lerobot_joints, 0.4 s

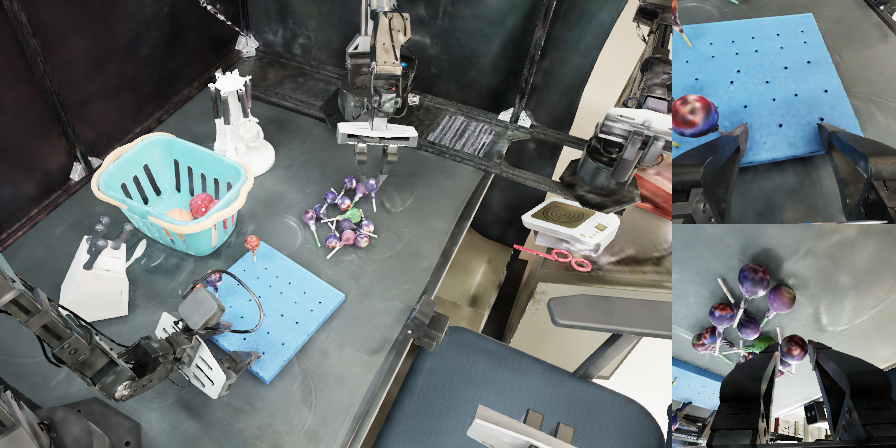R joints 32 -14 53 -11 36 -172, -127 -217 57, -5 28 -96, -85 -52 -10, 24. L joints -20 2 80 -4 -46 4, -88 188 24, -24 -79 -57, -95 30 -2, 63. Camera -426 516 782, 31 -60 -73, -89 -46 1
{"right_j1.pos": 31.6, "right_j2.pos": -13.9, "right_j3.pos": 53.0, "right_j4.pos": -11.3, "right_j5.pos": 36.0, "right_j6.pos": -172.2, "right_grip.pos": 38, "left_j1.pos": -19.6, "left_j2.pos": 1.7, "left_j3.pos": 79.9, "left_j4.pos": -3.8, "left_j5.pos": -45.9, "left_j6.pos": 3.6, "left_grip.pos": 100}

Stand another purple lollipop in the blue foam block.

{"right_j1.pos": 21.7, "right_j2.pos": -15.0, "right_j3.pos": 46.8, "right_j4.pos": -3.8, "right_j5.pos": 29.9, "right_j6.pos": -145.3, "right_grip.pos": 0, "left_j1.pos": -19.1, "left_j2.pos": 3.2, "left_j3.pos": 80.4, "left_j4.pos": -3.1, "left_j5.pos": -45.3, "left_j6.pos": 3.0, "left_grip.pos": 100}
